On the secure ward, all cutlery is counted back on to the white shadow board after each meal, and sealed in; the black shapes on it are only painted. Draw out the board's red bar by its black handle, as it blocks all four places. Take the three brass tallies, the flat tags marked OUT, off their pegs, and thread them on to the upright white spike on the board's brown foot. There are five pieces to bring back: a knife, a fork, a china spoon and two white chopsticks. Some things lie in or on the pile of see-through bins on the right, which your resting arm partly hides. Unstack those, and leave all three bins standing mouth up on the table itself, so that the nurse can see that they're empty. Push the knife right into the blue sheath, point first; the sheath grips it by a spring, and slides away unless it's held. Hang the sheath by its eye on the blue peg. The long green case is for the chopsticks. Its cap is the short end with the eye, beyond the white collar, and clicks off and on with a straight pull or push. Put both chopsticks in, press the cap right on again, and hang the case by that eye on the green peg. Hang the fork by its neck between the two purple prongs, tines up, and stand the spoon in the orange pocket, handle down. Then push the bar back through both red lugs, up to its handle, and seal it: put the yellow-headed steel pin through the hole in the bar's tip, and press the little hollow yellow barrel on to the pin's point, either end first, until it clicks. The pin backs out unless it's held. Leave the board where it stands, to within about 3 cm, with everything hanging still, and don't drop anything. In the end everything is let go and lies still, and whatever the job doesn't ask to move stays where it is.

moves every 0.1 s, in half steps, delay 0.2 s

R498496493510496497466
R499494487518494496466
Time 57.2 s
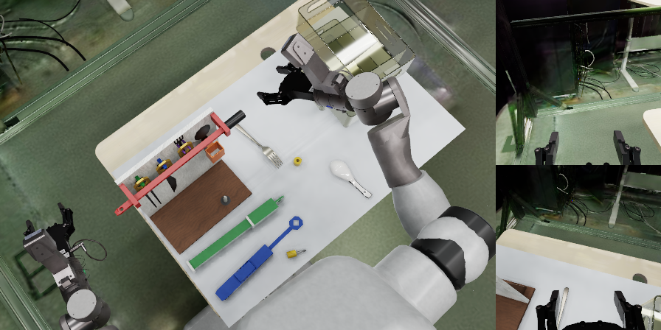C572 R514742382433559545557502582070e594730284 L384772316451528583586502550071e462734196

R496494477526490493477
R494494470531488490494
R494492466534488489500
R494494466534488489500
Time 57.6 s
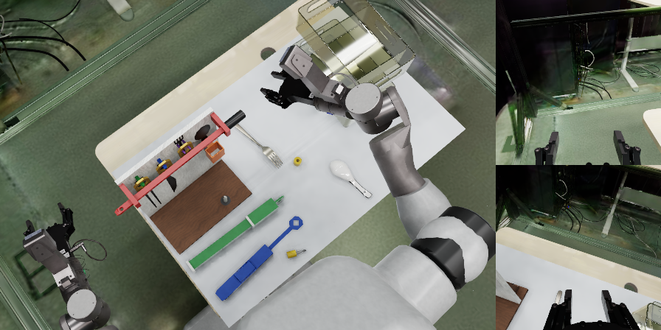C572 R514740379433553552552484584037e597729279 L384772316451528583586502550071e462734196

R494494466534486489500
R494494464533486491500
R494496466531488490500
R495496468527490491500
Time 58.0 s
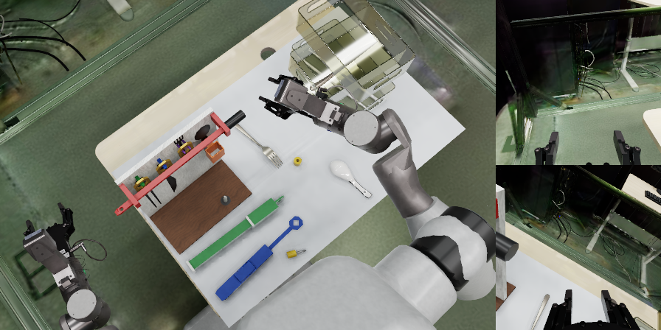C572 R512737373431543558543459581037e603726271 L384772316451528583586502550071e462734196

R493496472524490492500
R495494474524490494500
R492494471527488491500
R490492469532488489500
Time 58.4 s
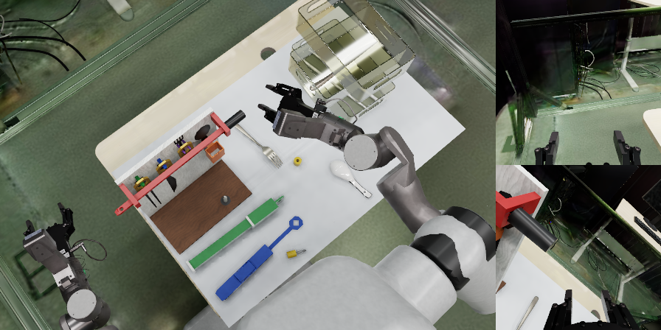C572 R511735369429535561535441573037e608722265 L384772316451528583586502550071e462734196

R489492468533486491500
R489494468533486491500
R493498474527488491500
R494502476520490492500
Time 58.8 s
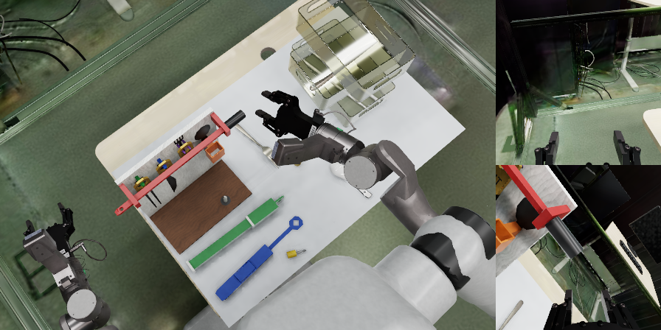C572 R509731363426523563524422558037e613719263 L384772316451528583586502550071e462734196

R495498479524490492500
R493496474529488490500
R493496467532488489500
R494494464534486489500
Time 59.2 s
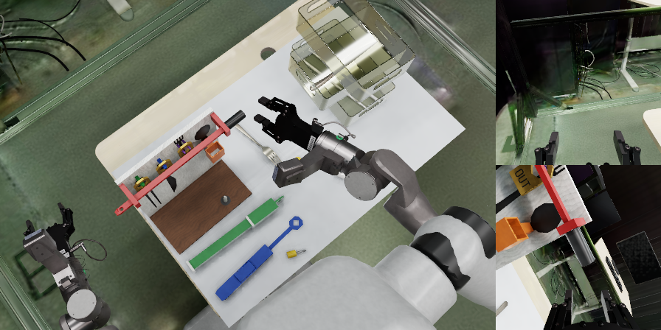C572 R507729359422516561516411543037e616715262 L384772316451528583586502550071e462734196

R495496462534486489500
R497496463534488489500
R492494463533488491500
R489494466531488490500
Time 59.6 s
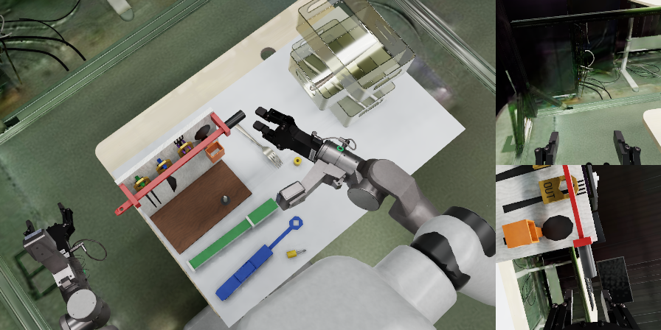C572 R506726352418506557506402519037e620712262 L384772316451528583586502550071e462734196

R493500478519492494500
R488502493508496496500
R483504504503498497500
R480498508504498500500
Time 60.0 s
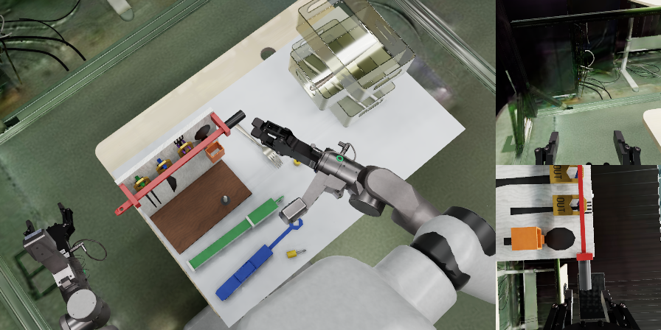C572 R504726348415501552501400505037e621711263 L384772316451528583586502550071e462734196

R485500507
R485500505503498499500
R485500505505498498500
R485500505
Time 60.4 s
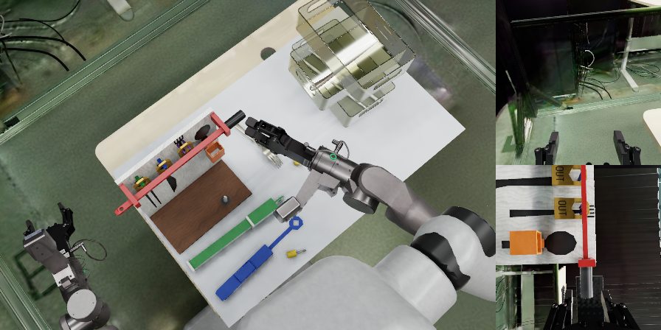C572 R501725349414501551501400502037e620713266 L384772316451528583586502550071e462734196

R488500504
R495500502
hold
hold
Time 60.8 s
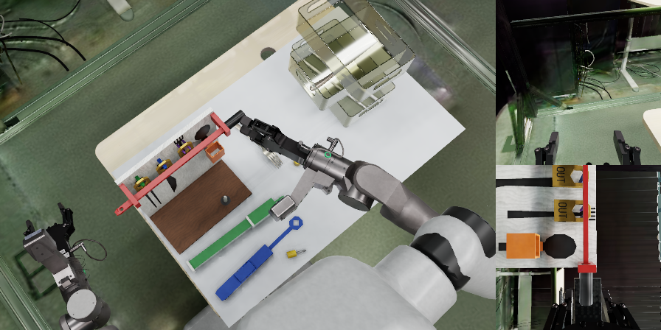C572 R499725349414500551500400500037e619714268 L384772316451528583586502550071e462734196

hold
R491502507
R483502511
R483498511
R489498507
R492498505
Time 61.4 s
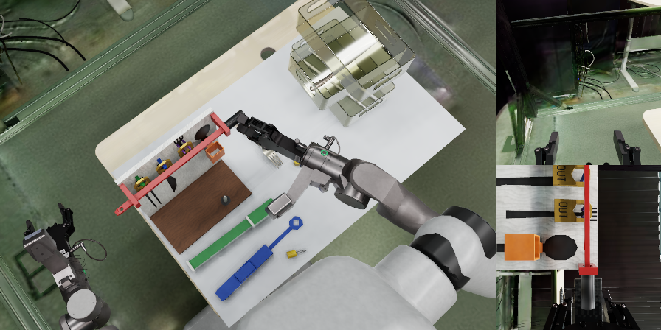C572 R497725351414500551500400500037e617716269 L384772316451528583586502550071e462734196

R489500507
R488500508
R488500508
R489500507
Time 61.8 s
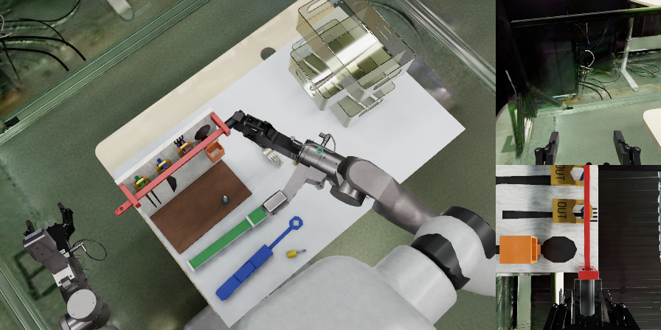C572 R495725352414500551500400500037e616717271 L384772316451528583586502550071e462734196

R492500504
hold
hold
hold
